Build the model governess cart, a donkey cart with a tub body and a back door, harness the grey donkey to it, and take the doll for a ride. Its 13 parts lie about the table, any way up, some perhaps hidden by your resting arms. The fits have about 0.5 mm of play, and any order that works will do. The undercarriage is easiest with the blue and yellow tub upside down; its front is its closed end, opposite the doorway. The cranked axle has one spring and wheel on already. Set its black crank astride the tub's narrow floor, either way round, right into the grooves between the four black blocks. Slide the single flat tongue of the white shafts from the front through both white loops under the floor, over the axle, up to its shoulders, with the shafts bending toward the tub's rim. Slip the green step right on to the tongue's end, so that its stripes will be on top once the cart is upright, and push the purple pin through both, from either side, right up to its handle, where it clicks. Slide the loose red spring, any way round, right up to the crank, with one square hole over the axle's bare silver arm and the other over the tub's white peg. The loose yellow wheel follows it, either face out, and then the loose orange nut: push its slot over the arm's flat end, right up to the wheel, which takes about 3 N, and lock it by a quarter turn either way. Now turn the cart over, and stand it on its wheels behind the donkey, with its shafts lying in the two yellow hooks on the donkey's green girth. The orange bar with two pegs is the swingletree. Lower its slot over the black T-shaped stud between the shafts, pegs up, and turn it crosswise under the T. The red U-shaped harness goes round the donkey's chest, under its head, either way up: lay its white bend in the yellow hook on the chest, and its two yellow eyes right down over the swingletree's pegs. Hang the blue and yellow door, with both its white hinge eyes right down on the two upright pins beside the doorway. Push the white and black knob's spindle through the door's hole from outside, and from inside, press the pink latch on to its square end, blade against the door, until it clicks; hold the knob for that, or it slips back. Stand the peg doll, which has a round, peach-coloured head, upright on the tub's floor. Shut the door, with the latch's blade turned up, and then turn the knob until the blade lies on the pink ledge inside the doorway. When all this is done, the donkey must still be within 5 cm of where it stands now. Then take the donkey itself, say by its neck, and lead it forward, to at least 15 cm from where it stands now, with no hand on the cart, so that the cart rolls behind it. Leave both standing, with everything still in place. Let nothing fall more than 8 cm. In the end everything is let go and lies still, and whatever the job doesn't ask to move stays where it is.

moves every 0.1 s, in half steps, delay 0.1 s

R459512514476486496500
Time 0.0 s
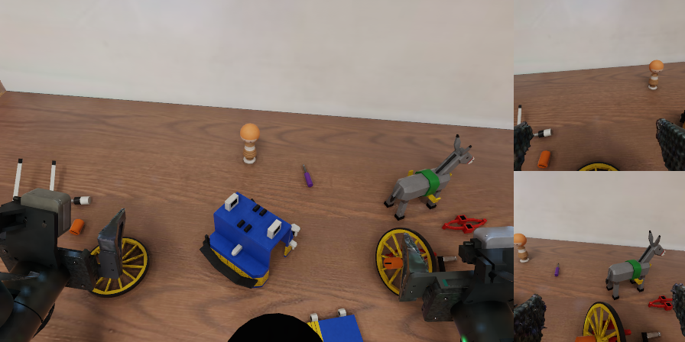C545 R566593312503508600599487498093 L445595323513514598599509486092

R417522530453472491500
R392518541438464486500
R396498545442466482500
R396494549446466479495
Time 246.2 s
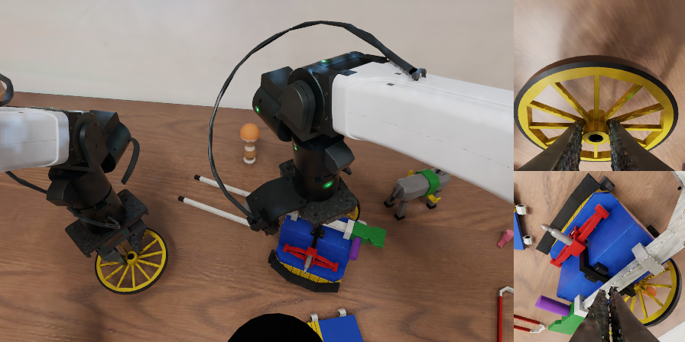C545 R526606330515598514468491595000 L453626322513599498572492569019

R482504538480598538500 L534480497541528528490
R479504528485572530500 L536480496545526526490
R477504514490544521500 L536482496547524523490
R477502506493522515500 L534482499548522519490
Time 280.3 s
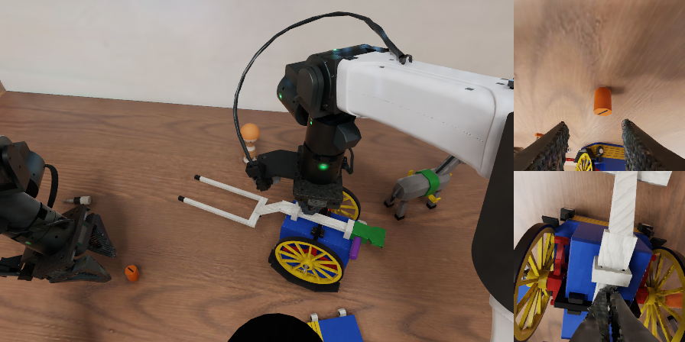C545 R525612337500600501515499599000 L444629320549587505489501599039

R508526477489500495500 L499488506504488498500
R508526479492500497500 L497488506504490498500
R508526479492500497500 L497490506504494498500
R508526477489500495500 L498494504
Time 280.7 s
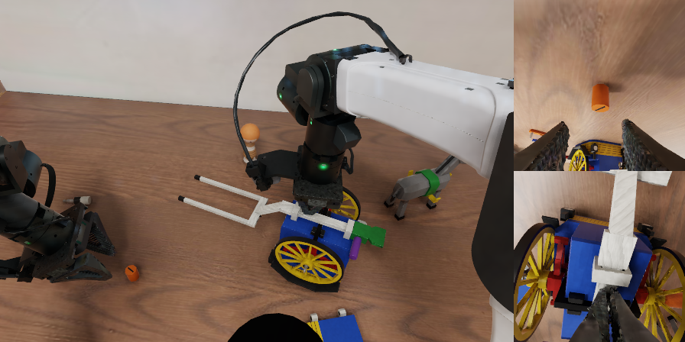C545 R525612337500600501515499599000 L444628320550586507485501599039

R508526477489500495500 L500496502
R508526477492500497500
R508526479492500497500
R508526477489500495500
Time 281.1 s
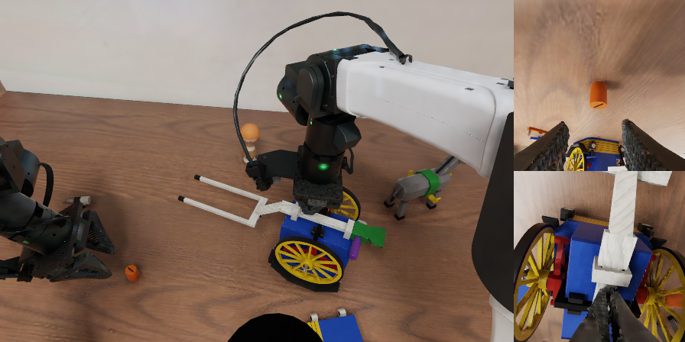C545 R525612337500600501515499599000 L444627320550586508484500599039

R508526477489500495500
R508526477489500495500 L510520503
R508526479492500497500 L520536504
R508526479492500497500 L524536496
R508526477489500495500 L529538489490500499500
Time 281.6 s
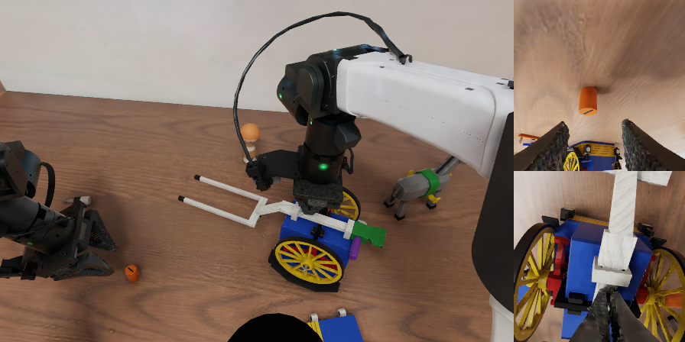C545 R525612337500600501515499599000 L444629322549586513483495598039

R508526477489500495500 L527540491490500499500
R508526479492500497500 L525538489490500499500
R508526479492500497500 L523536488490500497500
R508526477489500495500 L521534488490502499500
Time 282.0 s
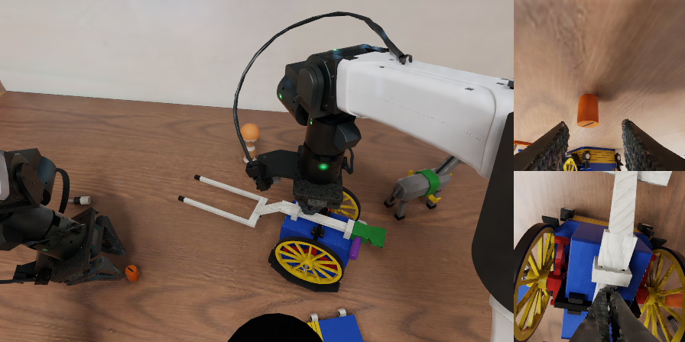C545 R525612337500600501515499599000 L447633323549586513482495598039

R508526477489500495500 L521532488490502499500
R508526479492500497500 L521530488490502499500
R508526479492500497500 L519530488492502499500
R508526477489500495500 L519530488492502499500
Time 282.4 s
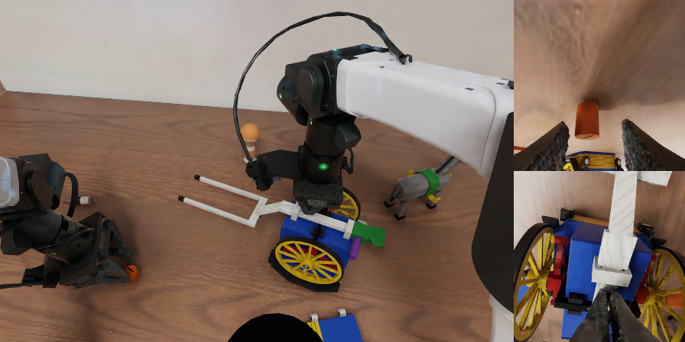C545 R525612337500600501515499599000 L449636323549586513481496598039

R508526477489500495500 L517524486490504499500
R508526477491500495500 L515520486490504499500
R508526479492500497500 L513520489492504499500
R508526477490500497500 L511518491494504499500
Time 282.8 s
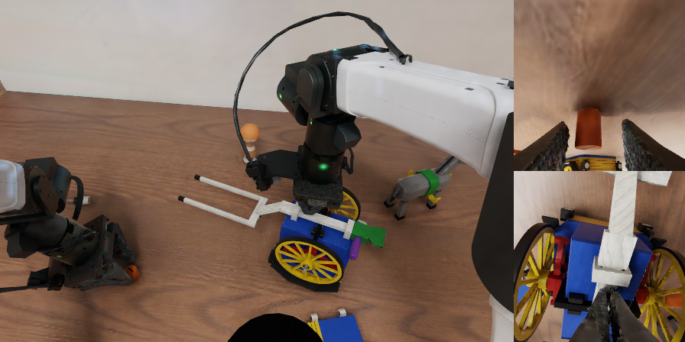C545 R525612337500600501515499599000 L450638323549586512481497598039

R508526477489500495500 L511516489494504499500
R508526477489500495500 L511514487492504499500
R508526479491500495500 L511514487492504499500
R508526479492500497500 L511514487492504499473
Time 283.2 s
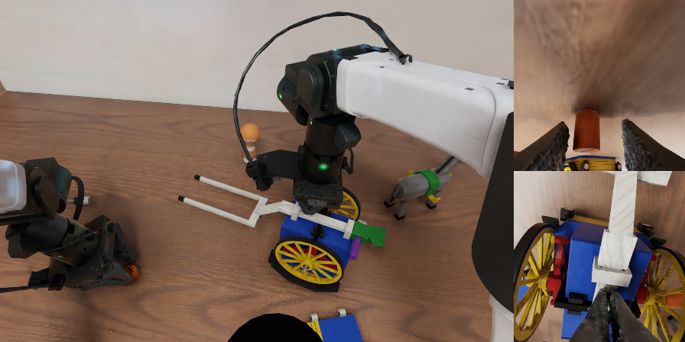C545 R525612337500600501515499599000 L450639323549586512481497598039

R508526479492500497500 L509510491494502501473
R508526477489500495500 L505506493496502500487
R508526477489500495500 L501506494498500500495
R508526477491500495500 L499506494498500500495
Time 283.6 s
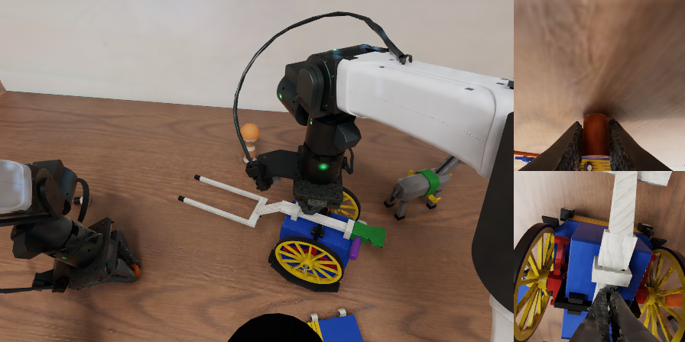C545 R525612337500600501515499599000 L451639322550586510483499598018

R508526479492500497500 L499506494498500500495
R508526477490500497500 L499504494498500502505
R508526477489500495500 L500504496
R508526477489500495500 L500504496
R508526479491500495500 L499504494
R508526479492500497500 L497504494
R508526479492500497500 L499504494
R508526477489500495500 L499506494
R508526477489500495500 L499506494
R508526477491500495500 L499504494
R508526479492500497500 L498488496
R508526477490500497500 L498470496
R508526477489500495500 L514436495
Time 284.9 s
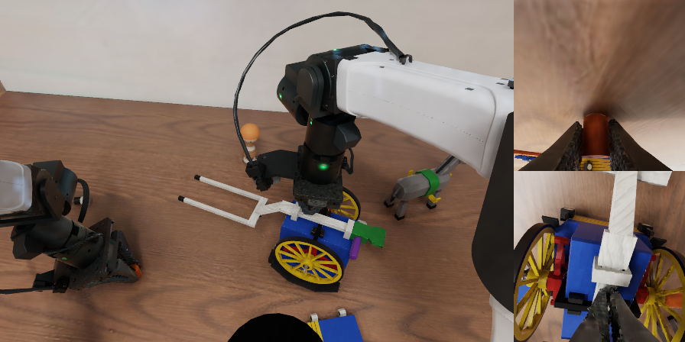C545 R525612337500600501515499599000 L452639321551586508482501598018

R508526477489500495500 L527404507508500503500
R508526479491500495500 L553384523525508508500
R508526479492500497500 L571384527535512511500
R508526479492500497500 L571420525544524514500
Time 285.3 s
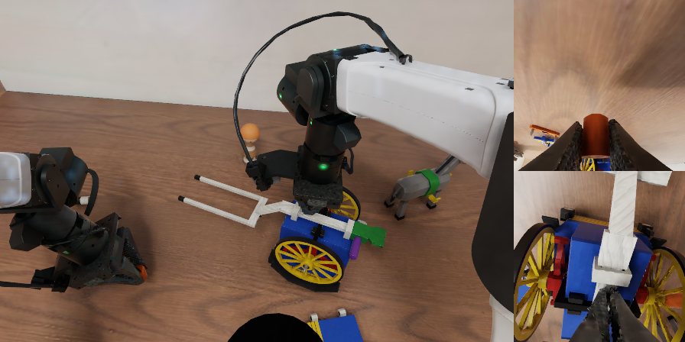C545 R525612337500600501515499599000 L457630317550586504486504599018

R508526477489500495500 L561452528550530517500
R508526477489500495500 L550484533557540522500
R508526477491500495500 L543504524557546526500
R508526479492500497500 L542512520563552530500
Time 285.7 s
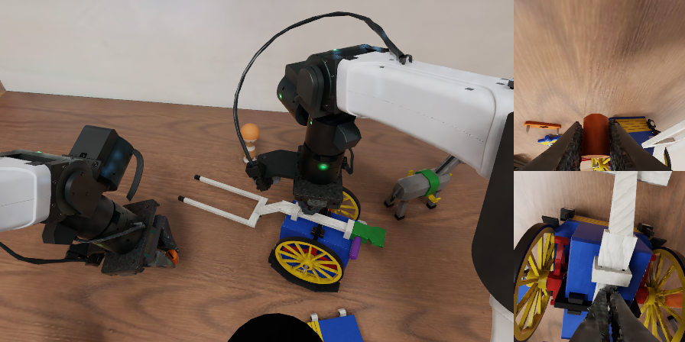C545 R525612337500600501515499599000 L472623320547587517510476597018

R508526477490500497500 L544512522572558533500
R508526475489500495500 L550502515579560530500
R508526477489500495500 L551494511581558530500
R508526479491500495500 L551482503581554526500
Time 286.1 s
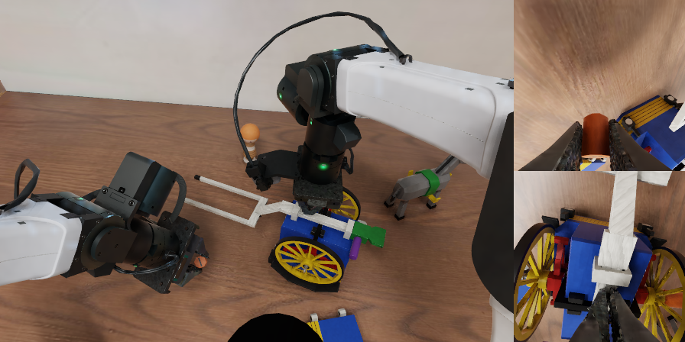C545 R525612337500600501515499599000 L483627321546583533543447573018

R508526479492500497500 L552472501583552524500
R508526479492500497500 L547462489582546520500
R508526477489500495500 L544454481582540516500
R508526477489500495500 L536450476575532511500
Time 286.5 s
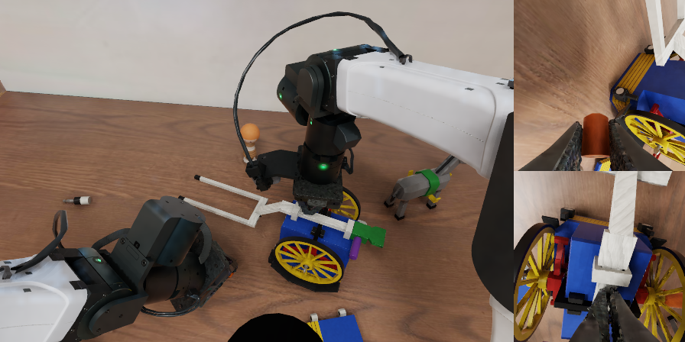C545 R525612337500600501515499599000 L495626317554568549563428530018

R508526477489500495500 L530448475571526509500
R508526479492500497500 L533452473567522505500
R508526479492500497500 L541456472565520504500
R508526477489500495500 L566484475551512505500
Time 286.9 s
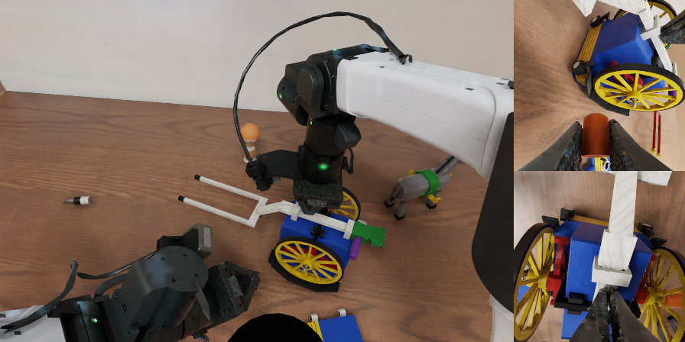C545 R525612337500600501515499599000 L504619309567547557563423490018

R508526477489500495500 L582516478537504510500
R508526479492500497500 L578530512525494510500
R508526479492500497500 L575510551518488502500
R508526477489500495500 L552486553516488496500
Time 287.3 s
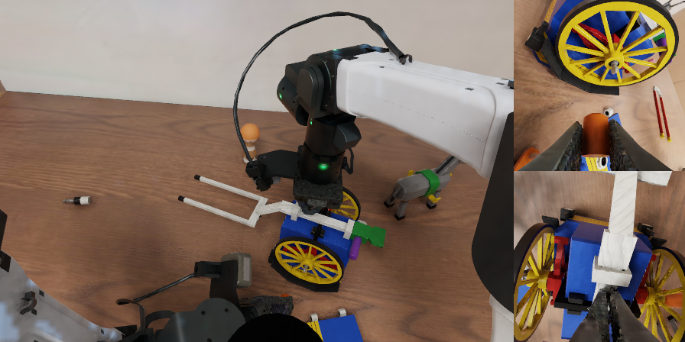C545 R525612337500600501515499599000 L516626304570542558565429474018

R508526477489500495500 L532474535514494495500
R508526479492500497500 L515468529512494495500
R508526479492500497500 L513468527510494495500
R508526477489500495500 L513468527510494495500
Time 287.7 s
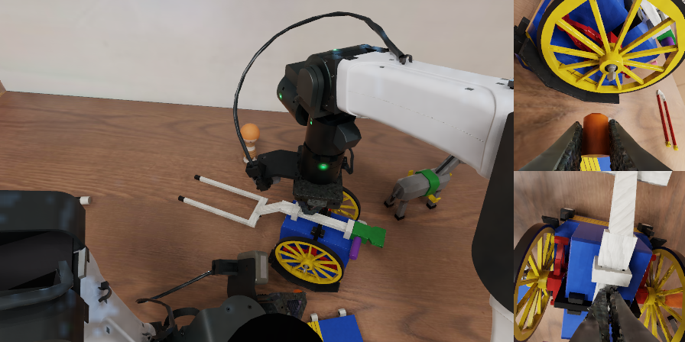C545 R525612337500600501515499599000 L520627306569541560566430473018

R508526477489500495500 L511470525510494495500
R508526479491500495500 L508474519508494495500
R508526479492500497500 L503482512506496495500
R508526479492500497500 L503486508
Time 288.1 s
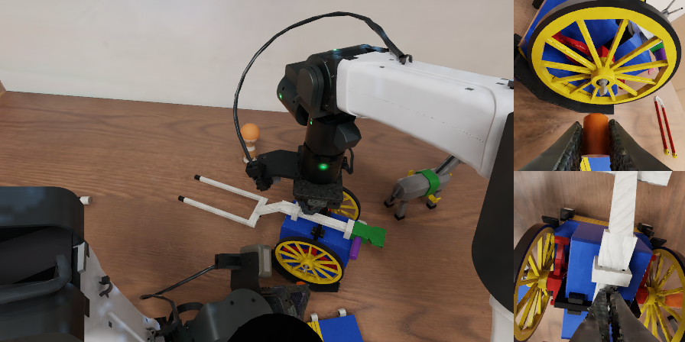C545 R525612337500600501515499599000 L521625308568539562565430472018

R508526477489500495500 L502488504
R508526477489500495500 L502490502
R508526477489500495500 L502492502
R508526479492500497500 L502492500
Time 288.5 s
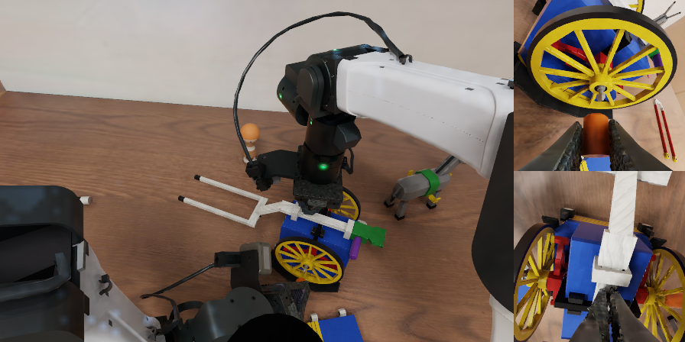C545 R525612337500600501515499599000 L521624309568538563565430472018

R508526479492500497500 L502496500
R508526477489500495500 L502496498
R508526477489500495500
R508526479492500497500
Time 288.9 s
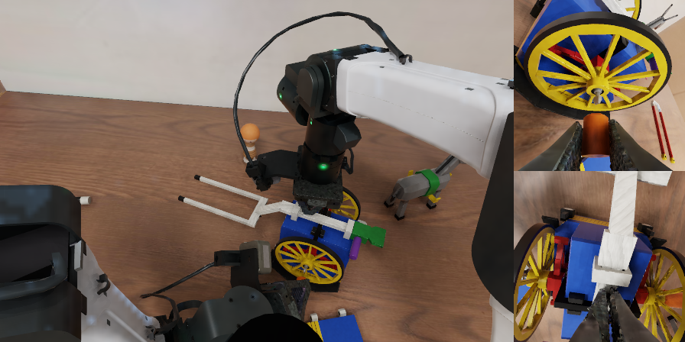C545 R525612337500600501515499599000 L522623309568537564565429472018

R508526479492500497500
R508526477489500495500
R508526477489500495500
R508526479492500497500 L500500502496504502500
R508526479492500497500 L499498506492508503500
R508526477489500495500 L501494508488512501500
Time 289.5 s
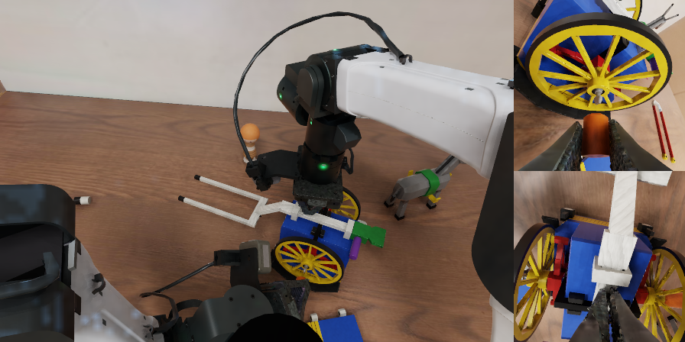C545 R525612337500600501515499599000 L521624310568538563565430472018

R508526477489500495500 L505492506488516501500
R508526479491500495500 L510494499492516501500
R508526479492500497500 L511496493496514498500
R508526479492500497500 L509502491496510500500
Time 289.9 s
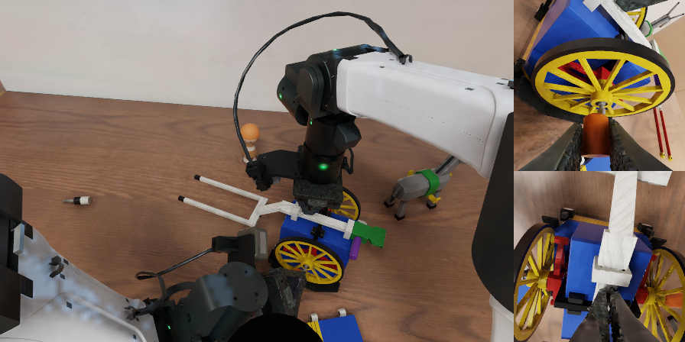C545 R525612337500600501515499599000 L520622312569541560565429474018

R508526477489500495500 L505504493498508500500
R508526477489500495500 L504504498
R508526477489500495500 L504502498
R508526479492500497500 L502504498
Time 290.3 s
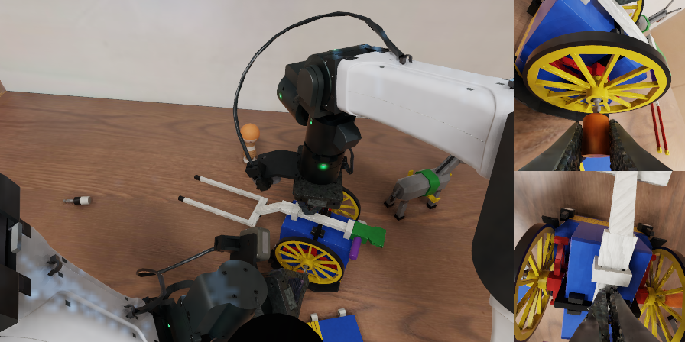C545 R525612337500600501515499599000 L521622311571541557564428472018

R508526479492500497500 L502504498
R508526477489500495500
R508526477489500495500
R508526479492500497500 L500504500
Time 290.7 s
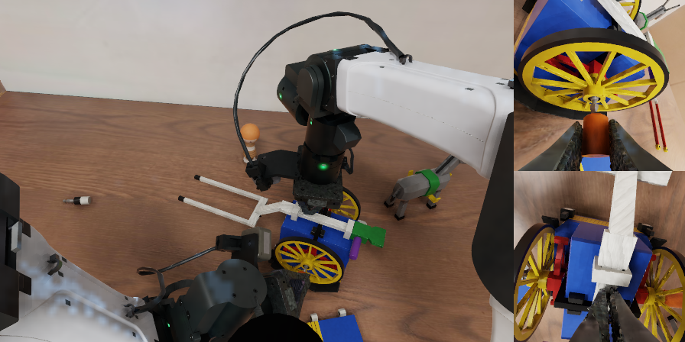C545 R525612337500600501515499599000 L521622311572541556563428471018

R508526479492500497500 L498504500
R508526477489500495500 L498504500
R508526477489500495500 L498504500
R508526479492500497500 L498504500
R508526479492500497500 L498504500
R508526477489500495500 L500504500
R508526477489500495500 L498504500
R508526477492500497500
R508526479492500497500
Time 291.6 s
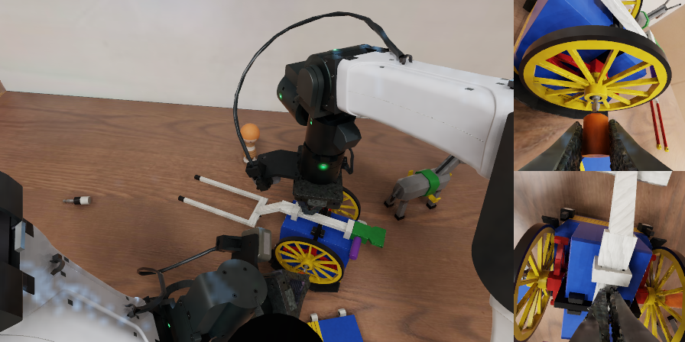C545 R525612337500600501515499599000 L521622311572542556564428472018

R508526477489500495500
R508526477489500495500 L501500506
R508526477491500495500 L503502510
R508526479492500497500 L505500508
R508526477490500497500 L506498503
R508526477489500495500 L506494501
R508526477489500495500 L506494501
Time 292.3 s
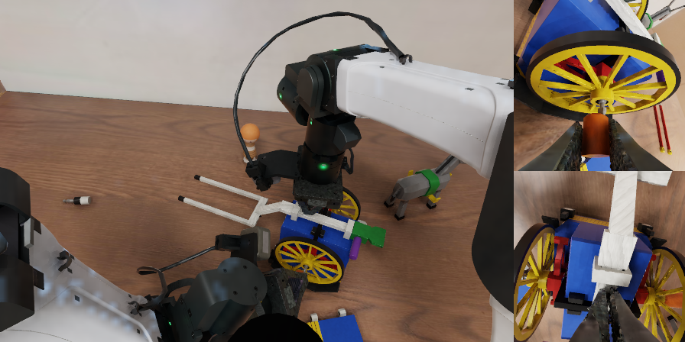C545 R525612337500600501515499599000 L521623312571542556564429472018

R508526479491500495500 L506494501
R508526479492500497500 L506494501
R508526479492500497500 L506494501
R508526477489500495500 L504496502
R508526477489500495500 L502496502
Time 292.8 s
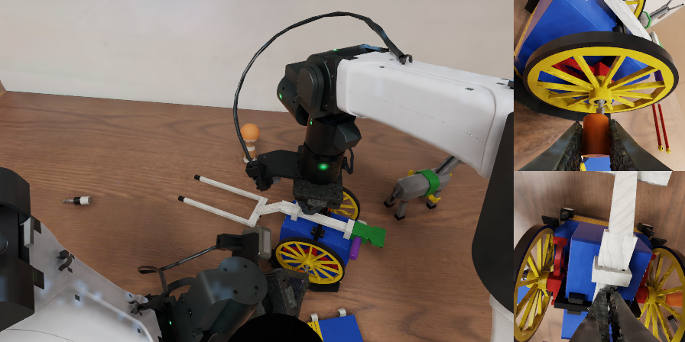C545 R525612337500600501515499599000 L522623312572542556564428472018

R508526477492500497500
R508526479492500497500
R508526477489500495500
R508526477489500495500 L498500504
R508526477489500495500 L499500508500498500500
R508526479492500497500 L501498512
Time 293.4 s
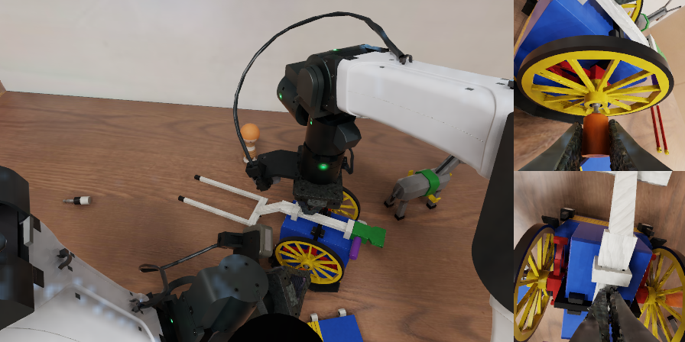C545 R525612337500600501515499599000 L522622312572541556563428472018

R508526479492500497500 L502496516502496500500
R508526477489500495500 L502494518
R508526477489500495500 L502492520502494500500
R508526479492500497500 L500490524504492498500
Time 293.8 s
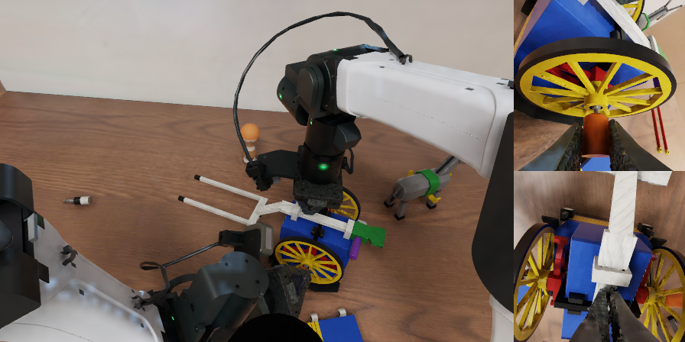C545 R525612337500600501515499599000 L522623313572542555563428472018

R508526479492500497500 L498488524504490498500
R508526477489500495500 L496488522506490497500
R508526477489500495500 L494486523506488497500
R508526479491500495500 L494486525506488497500
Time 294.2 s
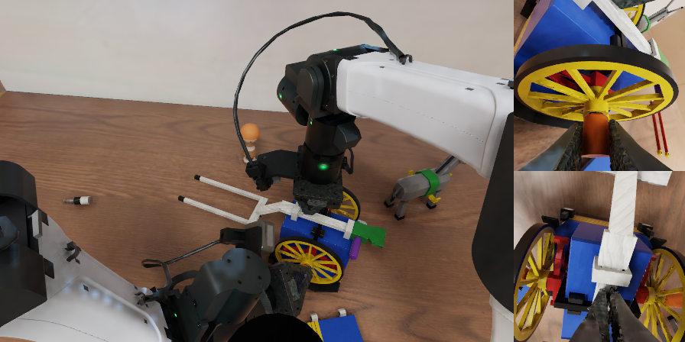C545 R525612337500600501515499599000 L523623314572542556564428472018

R508526479492500497500 L492484525506486497500
R508526479490500497500 L492484525506486497500
R508526477489500495500 L492484525506486497500
R508526477489500495500 L492484525506486497500
R508526479491500495500 L492484525506488497500
R508526479492500497500 L492484525506488497500
R508526477490500497500 L494484523506488497500
R508526475489500495500 L498486518506490497500
R507526473489500495500 L501486512504494496500
